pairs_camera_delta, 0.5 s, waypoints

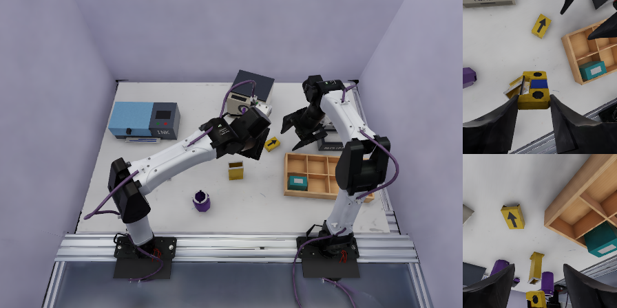R 208 -53 953, -14 45 88, 46 82 -35, 73. L 62 -19 856, 33 -11 94, 89 36 -28, 45. Camera 957, -1 -47 -88

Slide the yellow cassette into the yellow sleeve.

R: position x=+0 y=+4 z=+4 rotation rx=-0.4 ry=+0.0 rz=+0.1 grip=-1 | L: position x=-41 y=+11 z=-4 rotation rx=-15.5 ry=-16.7 rz=-15.6 grip=-45
